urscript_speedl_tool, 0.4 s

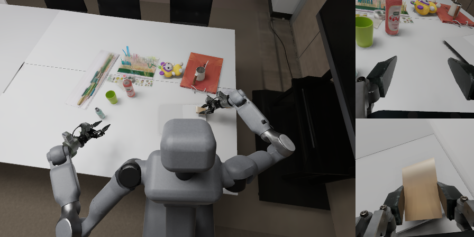R 175 1135 662, -63 76 15, 23 0 97, 45. L -433 1010 495, 49 37 79, 87 -21 -45, 69. Camera 1206, 1 89 46, 100 -1 0

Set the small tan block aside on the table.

speedl(in_tool([-0.155, 0.012, -0.124, -0.29, 0.01, 0.37]), a=5) # right
rq_move(255) # right
speedl(in_tool([-0.009, 0.063, 0.057, -0.02, -0.11, -0.21]), a=5) # left
rq_move(75) # left
